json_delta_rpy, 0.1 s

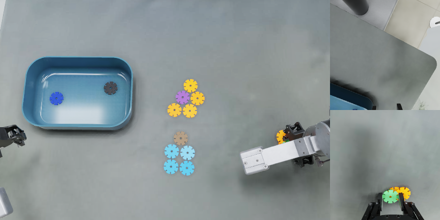R 308 -244 14, 11 4 -99, 95 29 11, 30. L 269 327 123, 0 0 -100, -46 89 0, 40. Camera 147 -3 864, 27 4 -96, 4 -100 -3

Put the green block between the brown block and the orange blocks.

{"right": {"position": {"x": 0.5, "y": 0.1, "z": 10.0}, "grip": 0.35}, "left": {"grip": 0.58}}
